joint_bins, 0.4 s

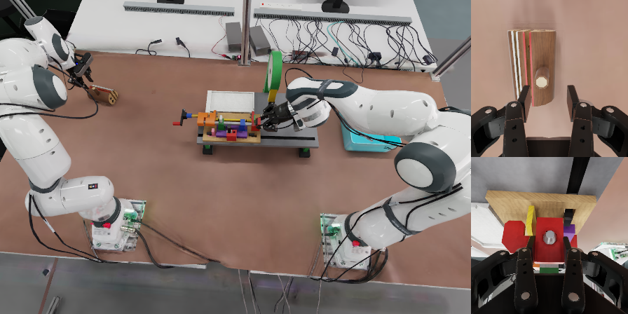R joints 34 5 4 -134 76 145 61, 415 -95 205, 0 72 -70, -100 -5 -5, 37. L joints 16 30 9 -97 -8 126 130, 622 784 157, 0 -1 -100, -98 20 -1, 42. Camera -163 -22 1113, 41 2 -91, 7 -100 1

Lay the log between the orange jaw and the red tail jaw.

128 128 128 128 128 128 128 0 128 128 127 127 128 129 128 122
